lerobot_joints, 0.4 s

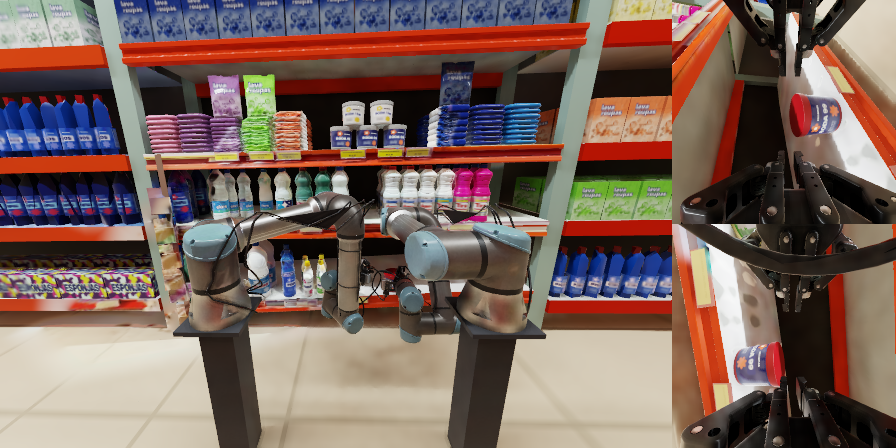R joints 92 2 122 -294 -95 96, 478 -222 -240, 98 -6 -19, 18 -10 98, 16. L joints 32 -7 100 -260 -72 -96, 541 -107 -236, 76 -62 -20, -18 10 -98, 15. Camera -559 14 277, 97 4 -25, 4 -100 -2
{"right_j1.pos": 92.2, "right_j2.pos": 2.4, "right_j3.pos": 122.0, "right_j4.pos": -293.6, "right_j5.pos": -95.4, "right_j6.pos": 96.4, "right_grip.pos": 18, "left_j1.pos": 32.2, "left_j2.pos": -7.5, "left_j3.pos": 99.9, "left_j4.pos": -260.2, "left_j5.pos": -71.9, "left_j6.pos": -95.6, "left_grip.pos": 17}

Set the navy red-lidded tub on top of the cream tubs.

{"right_j1.pos": 93.0, "right_j2.pos": 5.4, "right_j3.pos": 116.7, "right_j4.pos": -291.2, "right_j5.pos": -98.4, "right_j6.pos": 97.1, "right_grip.pos": 17, "left_j1.pos": 35.2, "left_j2.pos": -3.3, "left_j3.pos": 93.3, "left_j4.pos": -258.1, "left_j5.pos": -77.7, "left_j6.pos": -94.4, "left_grip.pos": 18}
